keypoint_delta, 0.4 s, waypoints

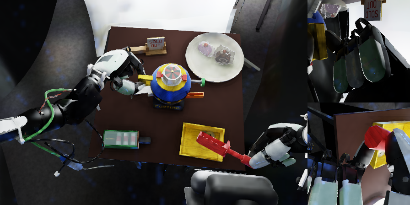R 260 682 94, -98 20 -1, -18 -88 -43, 19, tips 46 94 67, 47 49 71, 21 76 6, 35 74 -10, 48 73 -25. L -34 671 321, 94 34 -7, 8 0 100, 13, tips 32 -89 70, 31 -50 73, 20 -73 13, 36 -71 1, 49 -73 -16. Camera 767, 0 94 35, 100 0 0

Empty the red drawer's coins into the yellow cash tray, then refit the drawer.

R502503546501499494507540501t500500500i500500500 L500500500499500487501500513t500500500
